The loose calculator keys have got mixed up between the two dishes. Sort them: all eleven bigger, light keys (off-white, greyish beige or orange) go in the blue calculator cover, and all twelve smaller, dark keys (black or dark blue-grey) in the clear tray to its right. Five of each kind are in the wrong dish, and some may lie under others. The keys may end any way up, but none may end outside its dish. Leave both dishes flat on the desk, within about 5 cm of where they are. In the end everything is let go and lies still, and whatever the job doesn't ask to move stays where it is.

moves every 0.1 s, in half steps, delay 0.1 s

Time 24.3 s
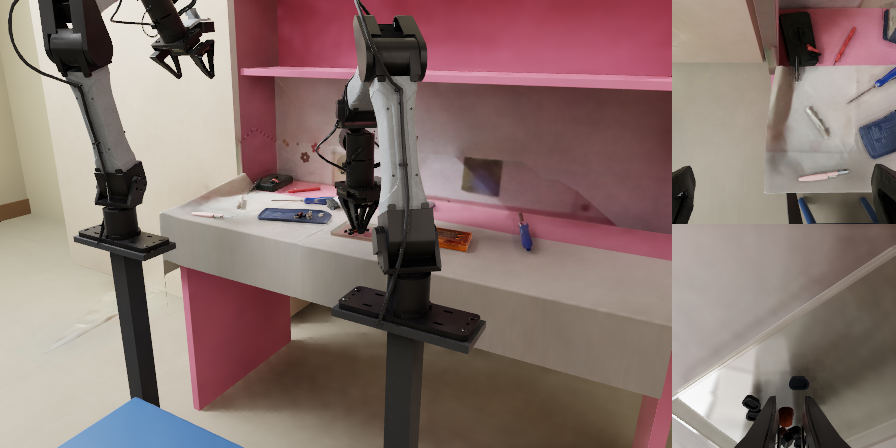C518 R511593518500600498549498413015 L419518573527586543587498450098

R501510496496500499485
R503510494496500499495
R503510494496500499495
R503498496498500500495
R502486498502500500495
R501468504508500501495
R500452510514500500495
R490416509514500498495
R482384509515502494495
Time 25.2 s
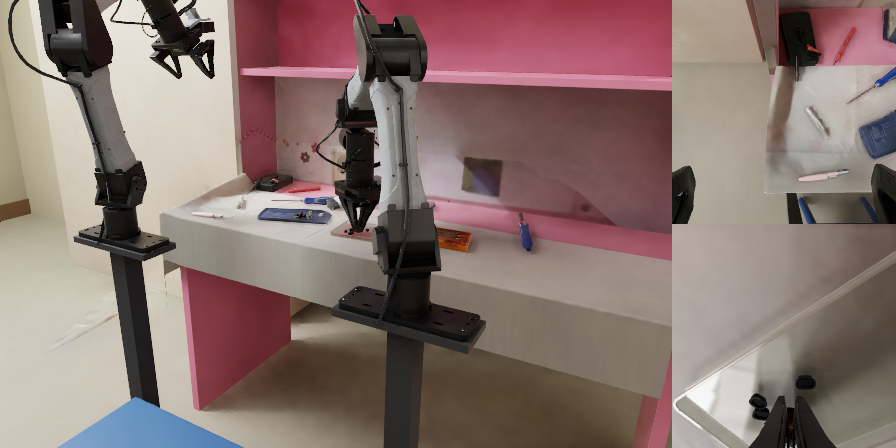C518 R511591518500600498549499413006 L419518573527586543587498450098

R477374514517502493495
R474378524521502493495
R479400515519504495495
R485416514517504497495
